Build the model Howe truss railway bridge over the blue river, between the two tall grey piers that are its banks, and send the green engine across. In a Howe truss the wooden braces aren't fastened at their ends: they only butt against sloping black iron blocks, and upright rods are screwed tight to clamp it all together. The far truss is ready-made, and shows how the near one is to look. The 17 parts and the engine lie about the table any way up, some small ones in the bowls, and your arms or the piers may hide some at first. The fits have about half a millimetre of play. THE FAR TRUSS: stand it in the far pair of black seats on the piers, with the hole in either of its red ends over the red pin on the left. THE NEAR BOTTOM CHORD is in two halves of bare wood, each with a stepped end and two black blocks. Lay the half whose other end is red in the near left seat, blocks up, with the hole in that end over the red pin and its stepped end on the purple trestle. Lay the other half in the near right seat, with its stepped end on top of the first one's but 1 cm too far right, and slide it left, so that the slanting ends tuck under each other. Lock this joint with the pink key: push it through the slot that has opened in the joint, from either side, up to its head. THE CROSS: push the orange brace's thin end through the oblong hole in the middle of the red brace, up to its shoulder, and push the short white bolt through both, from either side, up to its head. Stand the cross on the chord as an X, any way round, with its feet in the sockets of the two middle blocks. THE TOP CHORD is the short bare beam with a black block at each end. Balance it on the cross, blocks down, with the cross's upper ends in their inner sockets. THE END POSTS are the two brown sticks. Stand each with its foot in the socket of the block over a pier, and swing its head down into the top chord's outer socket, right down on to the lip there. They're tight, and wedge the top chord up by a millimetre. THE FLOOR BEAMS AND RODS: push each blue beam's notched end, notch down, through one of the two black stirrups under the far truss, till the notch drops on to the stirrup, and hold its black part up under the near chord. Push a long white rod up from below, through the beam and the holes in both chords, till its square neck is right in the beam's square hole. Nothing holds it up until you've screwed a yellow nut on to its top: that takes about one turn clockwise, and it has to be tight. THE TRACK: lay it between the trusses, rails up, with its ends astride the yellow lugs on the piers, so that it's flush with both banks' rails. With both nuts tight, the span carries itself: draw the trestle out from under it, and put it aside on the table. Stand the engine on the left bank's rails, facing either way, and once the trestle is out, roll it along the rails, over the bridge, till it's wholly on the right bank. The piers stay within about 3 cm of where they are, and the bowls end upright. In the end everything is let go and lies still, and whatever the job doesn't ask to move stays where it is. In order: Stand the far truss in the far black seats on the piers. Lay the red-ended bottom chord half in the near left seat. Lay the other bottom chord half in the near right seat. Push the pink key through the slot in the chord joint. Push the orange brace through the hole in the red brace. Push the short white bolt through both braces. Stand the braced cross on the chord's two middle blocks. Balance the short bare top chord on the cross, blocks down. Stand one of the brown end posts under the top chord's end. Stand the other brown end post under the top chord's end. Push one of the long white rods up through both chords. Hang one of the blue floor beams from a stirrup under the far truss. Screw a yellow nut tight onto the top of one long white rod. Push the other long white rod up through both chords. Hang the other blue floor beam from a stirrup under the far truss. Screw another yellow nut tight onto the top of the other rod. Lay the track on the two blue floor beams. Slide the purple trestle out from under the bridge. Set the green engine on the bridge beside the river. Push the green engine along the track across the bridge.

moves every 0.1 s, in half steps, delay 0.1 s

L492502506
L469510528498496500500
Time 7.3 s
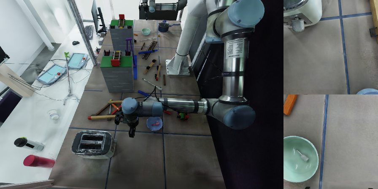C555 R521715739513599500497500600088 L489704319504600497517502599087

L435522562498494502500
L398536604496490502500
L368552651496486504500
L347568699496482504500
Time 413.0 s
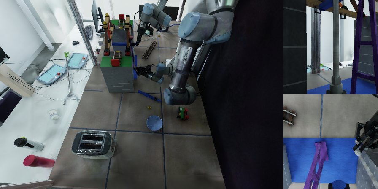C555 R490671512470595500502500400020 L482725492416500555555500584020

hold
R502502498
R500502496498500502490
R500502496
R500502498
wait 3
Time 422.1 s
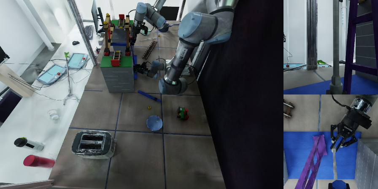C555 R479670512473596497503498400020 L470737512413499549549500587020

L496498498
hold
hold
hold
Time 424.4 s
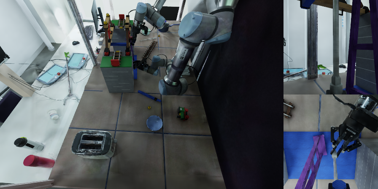C555 R479670512473596497503498400020 L470722512413499549549500587020

L498456500
L498454500
L498456500
L498454498
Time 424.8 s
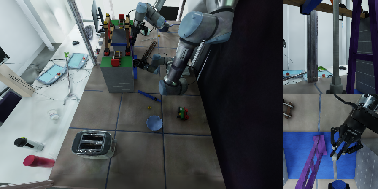C555 R479670512473596497503498400020 L470716512413499549549500587020

L498454498
L498452498
L498454500
L498452500
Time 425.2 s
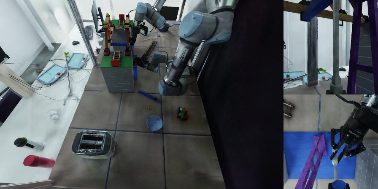C555 R479670512473596497503498400020 L470712512413499549549500587020

L498452500
L498452500
L498454500
L498452500
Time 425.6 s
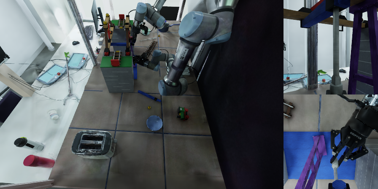C555 R479670512473596497503498400020 L470706512413499549549500587020

L498452500
L498450500
L498454502
L498466502
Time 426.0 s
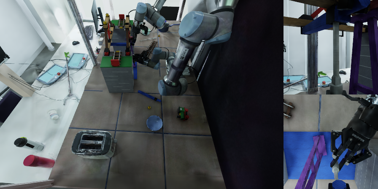C555 R479670512473596497503498400020 L470700512413499549549500587020

L498478502
L498486502
L498492502
L498496502
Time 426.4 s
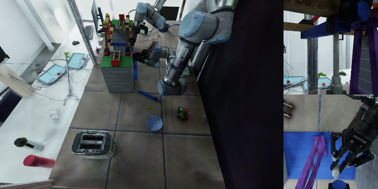C555 R479670512473596497503498400020 L470697512413499549549500587020

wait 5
L500494498
L500484500500500502490
L500470500
L500460500
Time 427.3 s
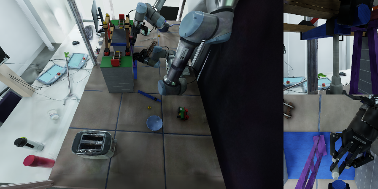C555 R479670512473596497503498400020 L469696512413499549549500587020

L500454500
L500450500
L500450500
L500448500
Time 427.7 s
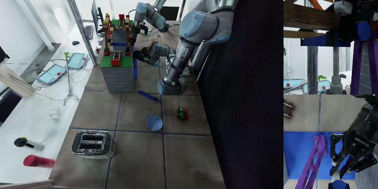C555 R480670512473596497503498400020 L469691512413499549548501587020

L502448500
L502448500
L502448500
L502448500
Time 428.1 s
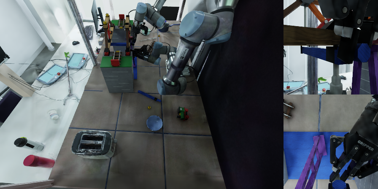C555 R480670512473596497503498400020 L469685512413498549548501587020

L500460500
L500472500
L500484500
L500490500
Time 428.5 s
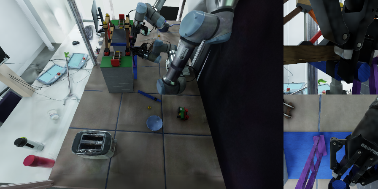C555 R480670512473596497503498400020 L469681512413498549548501587020

L502494500
hold
hold
hold
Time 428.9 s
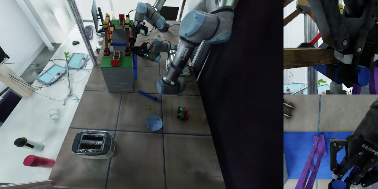C555 R479670512473596497503498400020 L469680512413498549549501587020

hold
hold
hold
R500500500500500500514
R500500500500500500511
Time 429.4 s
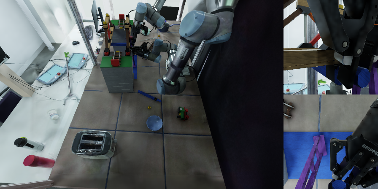C555 R479670512473596497503498400020 L470679512413498549549501587020

R500500500500500500511
R500500500500500500511
R500500500500500500511
hold
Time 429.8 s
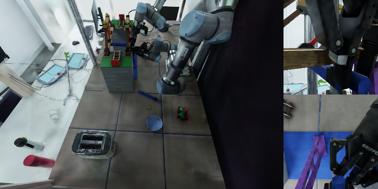C555 R479670512473596497503498400032 L470679512413498549549500587020

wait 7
R504488500
R506476502
R508474502
R510464501
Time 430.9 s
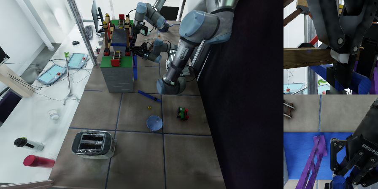C555 R480669512473596498502498400031 L470680512413498549549501587020

R510458501
R508460502
R510458501
R510456501
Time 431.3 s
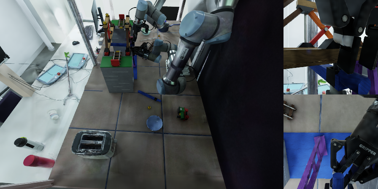C555 R481665512473596498502498400031 L470680512413498549549501587020

R510452501
R512450501
R510456501
R510456501
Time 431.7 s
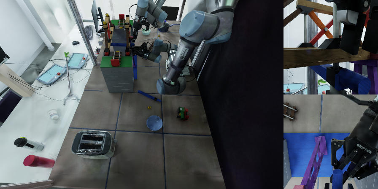C555 R483660512473596498502498400031 L470680512413498549549501587020

R510454501
R512452501
R510456499
R508466500
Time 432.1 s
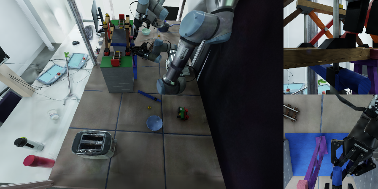C555 R484655512473596498502498400031 L470680512413498549549501587020

R504478500
R502486500
R500492500
R500494500
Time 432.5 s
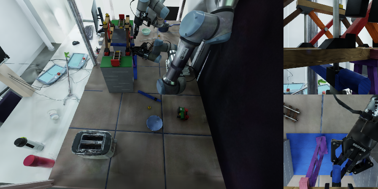C555 R485653512473596498502498400031 L470680512413498549549501587020

R500494500
R500496500
hold
hold
hold
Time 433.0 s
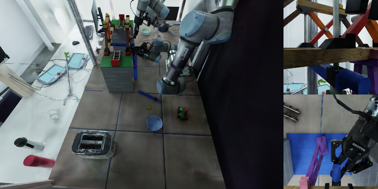C555 R485652512473596497503498400031 L470680512413498549549501587020

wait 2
L500494500
L500488500
L500484500
L498480500
L498484500
L498488500
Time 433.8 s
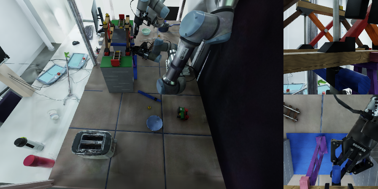C555 R485652512473596497503498400031 L470678512413498549549501587020

L498492498
L498496498
hold
hold
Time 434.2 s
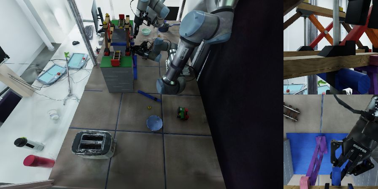C555 R485652512473596497503498400031 L470677512413498549549501587020

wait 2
R501506510502498500500
R500522536508492500500
R504544576516482497500
R509568624524472497500
R516588673534460494500
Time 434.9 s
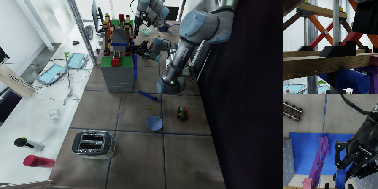C555 R485655516473596499506501400031 L470677512413498549549501587020

R526604719540450490500
R538612758547442485500
R534586710537454488500
R547582730539450484500
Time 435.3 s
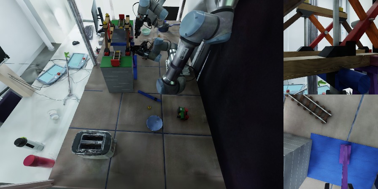C555 R488666539476597509525516404031 L470677512413498549549500587020

R560576747541446480500
R551556699533456484500
R564552723537452480500
R575544734539450476500
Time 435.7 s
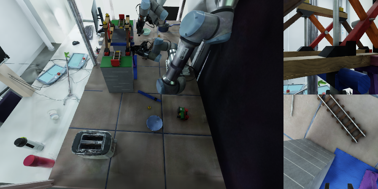C555 R493676566479596520545528415031 L469677512413498549549500587020

R586538750541446472500
R571526698531458476500
R575518690529458476500
R572508672527462476500
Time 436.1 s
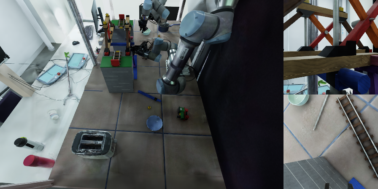C555 R502681593484594531564534431031 L469677512413498549549501587020

R569504654523466479500
R557500623519474481500
R539498584513482487500
R523498551508490492500
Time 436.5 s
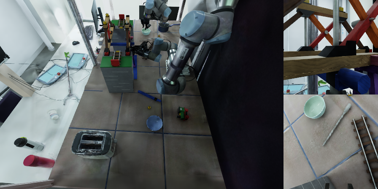C555 R510682612487592538576534445031 L469677512413498549549501587020

R512498527504494496500
R505498514
R502498506
R502498502
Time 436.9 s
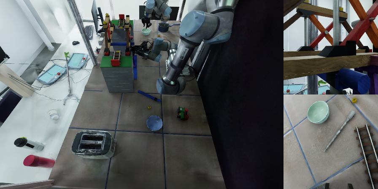C555 R512682616488591540579533448031 L469677512413498549549501587020

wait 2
R502510508500502498500
R506538530499502488500
R514582565497504474500
R526630611494506458500
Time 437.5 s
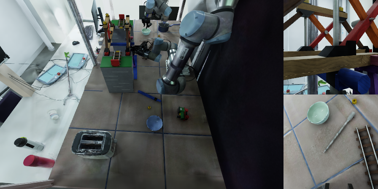C555 R513684619491591540580531448031 L469677512413498549549501587020

R547672660487508445500
R542644638487506455500
R564662673481510447500
R589668705473512445500
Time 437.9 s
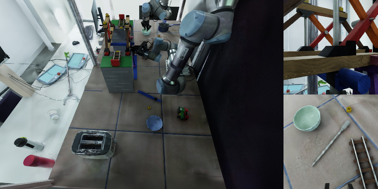C555 R517702635511593536583512445031 L469677512413498549549501587020

R577634670478512455500
R607640700469514454500
R634632715461518454500
R614602674468514464500
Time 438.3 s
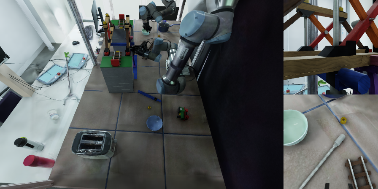C555 R528720658531592525580489441031 L469677512413498549549501587020

R636594683462518466500
R646578674460518472500
R647564662461518476500
R625546631467516482500
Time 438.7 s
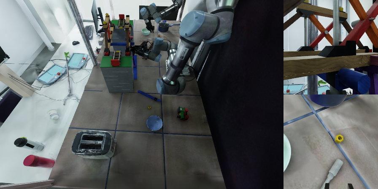C555 R542730678544589510573471439031 L469677512413498549549501587020

R589530589477510489500
R555516553488506493500
R529510526494504496500
R515506513
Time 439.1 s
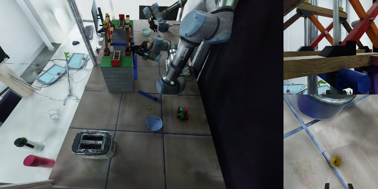C555 R555734691549587498568460439031 L469677512413498549549501587020

R506504506
R504502504
hold
hold
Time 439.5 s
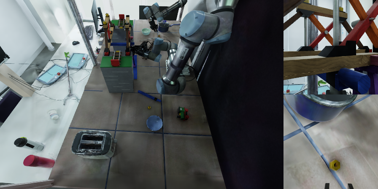C555 R556734691550587497568459439031 L469677512413498549549501587020

hold
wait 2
R502504500500500506515
R508508502501500512514
R516514503501500522515
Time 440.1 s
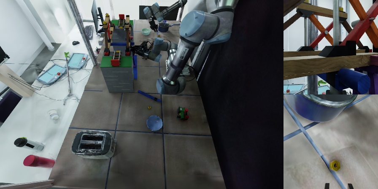C555 R556735692549587497568460439031 L469677512413498549549501587020

R524520503502500530515
R520516503501500524507
R514510501501500518500
R508504500501500510500
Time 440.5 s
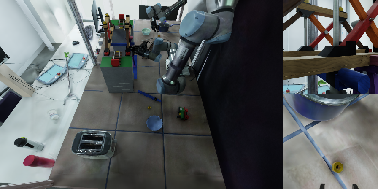C555 R558737692540592497571467438046 L469677512413498549549501587020

R504502498
hold
hold
hold
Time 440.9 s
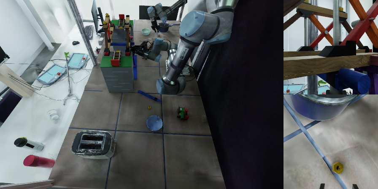C555 R559737692538593497572469438046 L469677512413498549549501587020

hold
hold
hold
hold
R500500500500500500460
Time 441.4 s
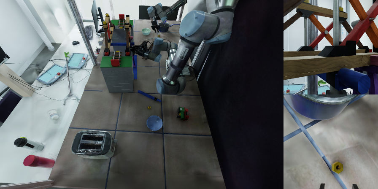C555 R559737692538593498572469438046 L469677512413498549549501587020

R500500500500500500460
R500500500500500500460
hold
R500500500500500500463
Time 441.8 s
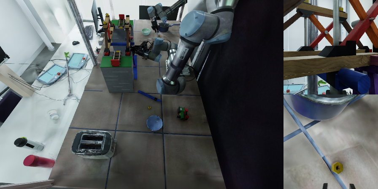C555 R559737692538593498572469438021 L469677512413498549549501587020

R500500500500500500478
R500500500500500500493
R500500500500500500494
hold
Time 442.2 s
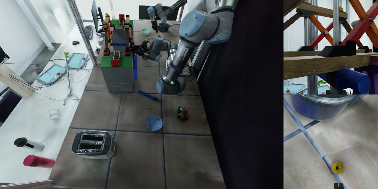C555 R559737692538593498572469438000 L469677512413498549549501587020

hold
hold
R502500500500500502540
R504502502500500506540
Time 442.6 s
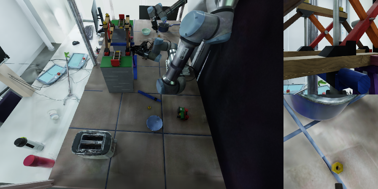C555 R559737692538593498572469438000 L469677512413498549549501587020

R504502502500500506540
R504502502500500504540
R502502502500500502537
R502502502500500500521
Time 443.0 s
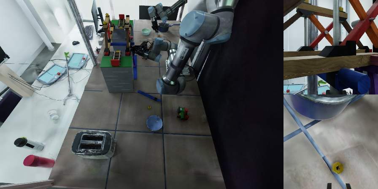C555 R559738692536593498573471438032 L469677512413498549549501587020

R500500502500500500507
R500500502500500500506
hold
hold
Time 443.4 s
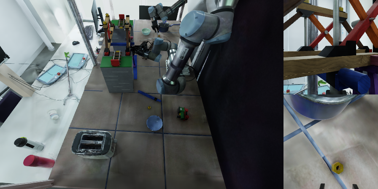C555 R559738692535594498573471438046 L469677512413498549549501587020

hold
hold
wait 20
R500500500500500500460
R500500500500500500460
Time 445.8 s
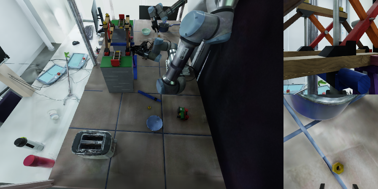C555 R559738692535593498573471438046 L469677512413498549549501587020

R500500500500500500460
hold
R500500500500500500463
R500500500500500500478
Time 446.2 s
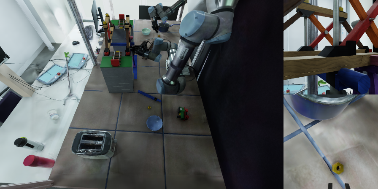C555 R559738692535593498573471438014 L469677512413498549549501587020

R500500500500500500493
R500500500500500500493
hold
hold
